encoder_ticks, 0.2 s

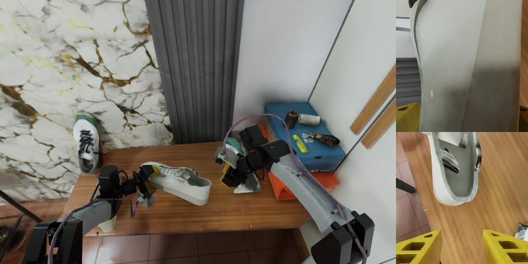R joints 19 94 93 -65 -28 -39, 328 -115 237, 20 56 -80, 91 -40 -6, 35. L joints -3 97 46 28 61 105, 386 143 165, 40 -90 -19, -15 14 -98, 71. Camera -56 4 872, 69 -5 -72, -8 -100 -2
2268,3114,3109,1312,1733,1599,35,2010,3148,2572,2362,2738,3247,71

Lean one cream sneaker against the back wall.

2295,3135,3123,1369,1751,1638,35,2008,3131,2559,2469,2786,3245,30
